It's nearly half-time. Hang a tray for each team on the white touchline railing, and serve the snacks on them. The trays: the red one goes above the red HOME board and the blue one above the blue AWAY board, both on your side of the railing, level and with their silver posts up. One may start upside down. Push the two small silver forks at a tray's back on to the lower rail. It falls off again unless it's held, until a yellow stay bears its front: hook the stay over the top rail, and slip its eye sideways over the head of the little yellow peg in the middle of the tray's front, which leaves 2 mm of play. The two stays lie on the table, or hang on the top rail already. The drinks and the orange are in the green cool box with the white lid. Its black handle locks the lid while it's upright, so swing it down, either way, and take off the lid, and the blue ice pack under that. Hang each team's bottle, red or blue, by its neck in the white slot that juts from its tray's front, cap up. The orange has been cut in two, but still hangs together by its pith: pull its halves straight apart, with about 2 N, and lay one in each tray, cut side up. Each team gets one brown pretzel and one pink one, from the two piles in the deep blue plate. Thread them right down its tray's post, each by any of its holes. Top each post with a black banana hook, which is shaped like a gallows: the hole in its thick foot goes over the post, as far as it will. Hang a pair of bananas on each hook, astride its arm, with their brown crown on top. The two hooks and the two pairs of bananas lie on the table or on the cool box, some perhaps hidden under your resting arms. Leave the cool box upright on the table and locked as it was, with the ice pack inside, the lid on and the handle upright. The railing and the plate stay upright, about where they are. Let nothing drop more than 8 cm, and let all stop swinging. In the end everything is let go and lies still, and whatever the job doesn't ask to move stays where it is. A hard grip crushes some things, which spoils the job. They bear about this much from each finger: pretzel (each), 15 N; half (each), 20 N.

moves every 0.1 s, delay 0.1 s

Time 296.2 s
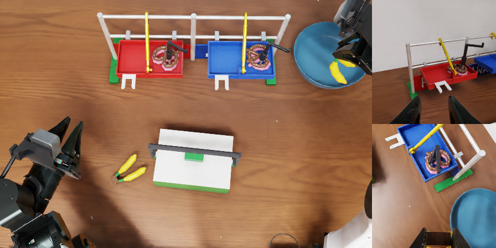C570 R571651343454580539551488585020 L446664314536503593593500464024

R464476513503496524490
R468483516503495522490
R471487518504495520490
R471492519504495519490
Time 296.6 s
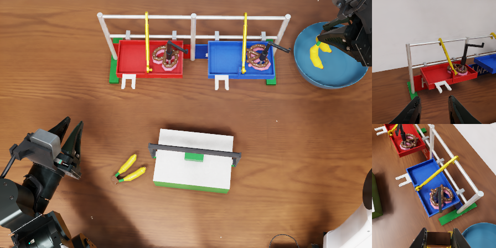C570 R562645350435564542549493587020 L446664314536503593593500464024

R475495512501496516490
R478502505497496514490
R482505504497496512490
R483508504497496511490
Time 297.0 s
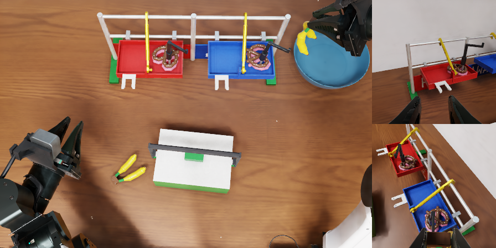C570 R558644354429555543548493588020 L446664314536503593593500464024

R484508503497496509490
R484508502496496509490
R485507502497497508490
R485508502497497508490
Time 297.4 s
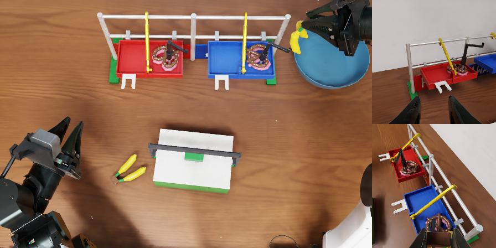C570 R557647356425551542546495589020 L446664314536503593593500464024

R486506501496497507490
R487502499497497506490
R489500499497498505490
R490501499497498505490
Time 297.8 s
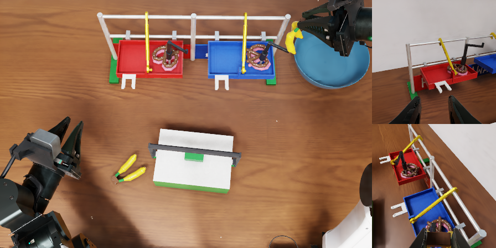C570 R555648357423549541545496589020 L446664314536503593593500464024

R490501498497498505490
R490501498497498504490
R492501498497498503490
R496501499498499502490
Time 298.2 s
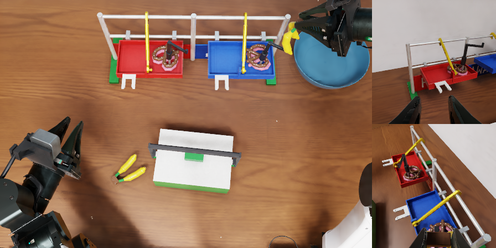C570 R554648357421547540544498590020 L446664314536503593593500464024

hold
hold
hold
hold
